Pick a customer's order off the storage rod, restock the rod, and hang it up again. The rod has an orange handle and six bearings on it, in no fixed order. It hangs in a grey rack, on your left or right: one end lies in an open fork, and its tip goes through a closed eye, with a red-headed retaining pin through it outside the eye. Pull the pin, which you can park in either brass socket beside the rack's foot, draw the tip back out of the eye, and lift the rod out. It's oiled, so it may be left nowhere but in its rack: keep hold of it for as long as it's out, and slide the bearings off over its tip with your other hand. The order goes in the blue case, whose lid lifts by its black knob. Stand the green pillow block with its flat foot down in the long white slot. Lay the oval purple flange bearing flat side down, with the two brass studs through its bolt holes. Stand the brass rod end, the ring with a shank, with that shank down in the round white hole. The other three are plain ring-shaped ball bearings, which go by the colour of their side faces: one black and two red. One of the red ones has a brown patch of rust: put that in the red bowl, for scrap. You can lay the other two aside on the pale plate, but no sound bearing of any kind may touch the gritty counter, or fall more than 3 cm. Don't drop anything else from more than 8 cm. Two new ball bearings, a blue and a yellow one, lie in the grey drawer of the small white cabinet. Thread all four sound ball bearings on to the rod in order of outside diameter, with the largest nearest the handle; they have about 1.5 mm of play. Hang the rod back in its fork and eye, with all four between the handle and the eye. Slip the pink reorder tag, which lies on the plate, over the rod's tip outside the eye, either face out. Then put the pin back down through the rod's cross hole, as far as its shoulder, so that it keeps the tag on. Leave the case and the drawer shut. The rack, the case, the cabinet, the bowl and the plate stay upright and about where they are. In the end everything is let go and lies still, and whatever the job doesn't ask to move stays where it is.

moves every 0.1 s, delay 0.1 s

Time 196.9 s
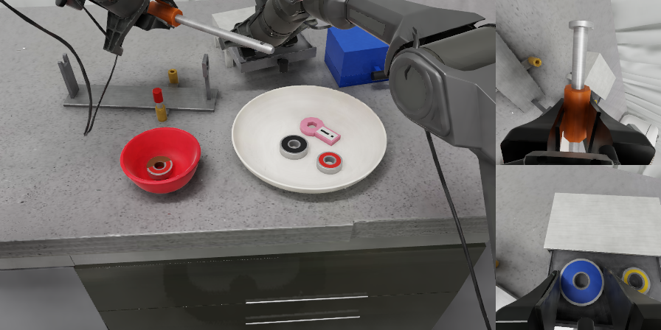C546 R502605434464570561588504547047 L472583407540572557537431562024

R501470500
R509474496501505507490
R518479493501510513490
R524481490501514518490
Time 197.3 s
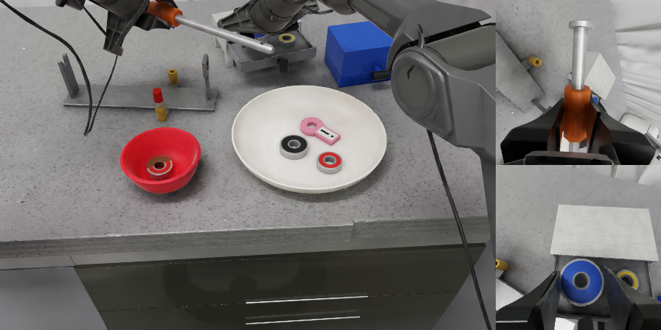C546 R503599433464570562589506545047 L472583407540572557537431562024

R527481491502516521490
R527481490502517521490
R525482489503517521490
R524484487503517521490
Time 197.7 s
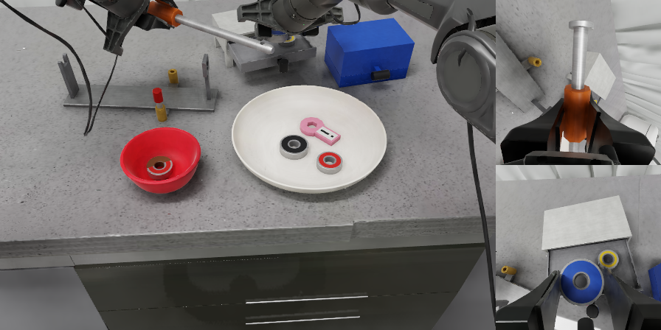C546 R513594428462563568592526528047 L472583407540572557537431562024

R523485486503517521490
R523486485503517521490
R523488484503517521490
R522489483504517521490
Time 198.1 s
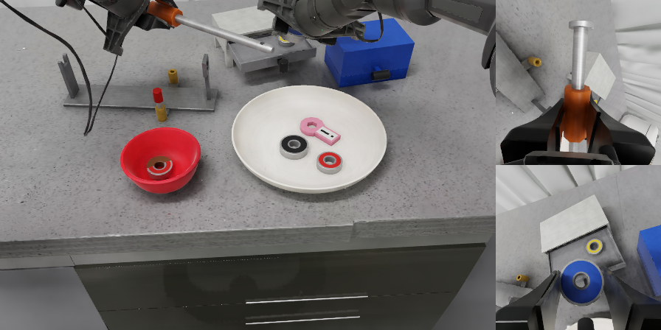C546 R519591422462556574589543514047 L472583407540572557537431562024

R522490483504518521490
R521491482504518521490
R521492481504518521490
R520494480505517520490
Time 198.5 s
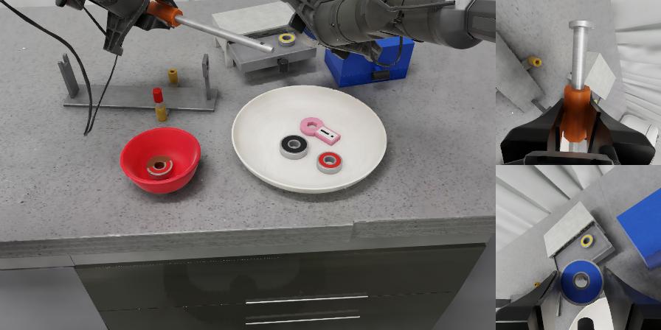C546 R527587413465545582577564498047 L472583407540572557537431562024

R520495479505517520490
R518497477505516520490
R517498476505516520490
R513499474506514520490
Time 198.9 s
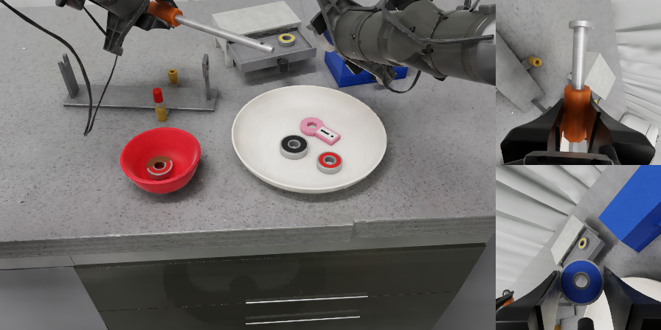C546 R533584405472536589562578488047 L472583407540572557537431562024

R511499473506513518490
R508499471506512519490
R506500470506511519490
R497501470506509520490
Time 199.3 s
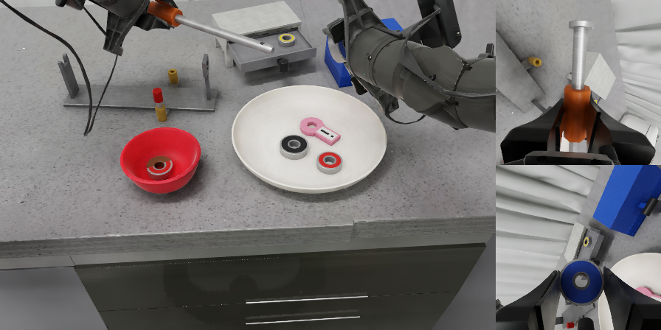C546 R536581392478523595537592486047 L472583407540572557537431562024

R490502471506507521490
R479504480504505520490
R474506490502504517490
R474507497501504512490
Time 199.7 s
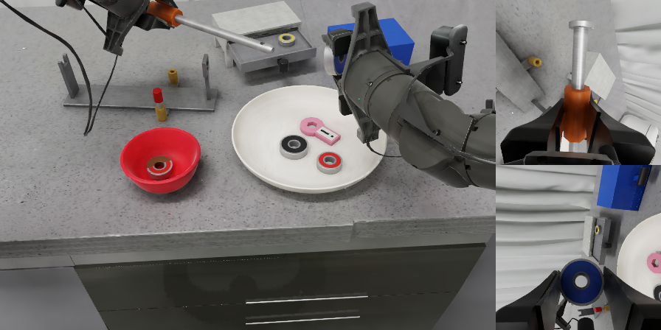C546 R530579382479512597509599490047 L472583407540572557537431562024

R484511502500503505490
R485513507500503502490
R484512510500503501490
R482511511501503500490
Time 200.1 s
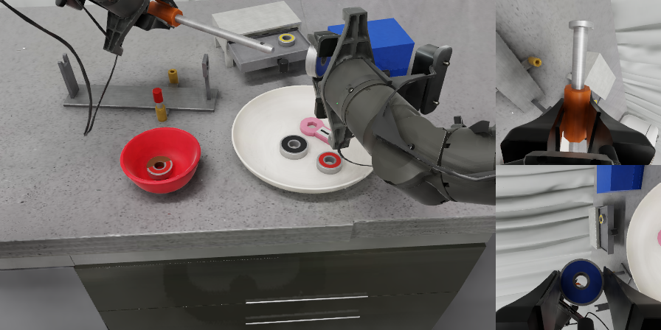C546 R525580381482510598497599489047 L472583407540572557537431562024

R483509510501502500490
R485509509501502499490
R486509509501501498490
R486509508501501498490
